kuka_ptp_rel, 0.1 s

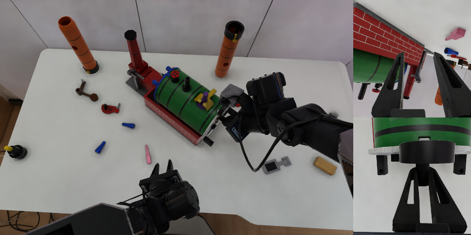R joints 22 122 -73 15 16 -24, 391 -123 136, 32 42 -85, 77 -63 -2, 15. L joints -62 128 -42 -26 43 106, 275 54 63, 78 0 -63, -25 92 -31, 36. Camera 146 11 729, 39 1 -92, 4 -100 0

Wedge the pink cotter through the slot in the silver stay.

R: GRIP(0.0)
L: PTP_REL {A1 0.82, A2 -0.83, A3 -1.31, A4 5.19, A5 -1.80, A6 0.93}
L: GRIP(37.1)
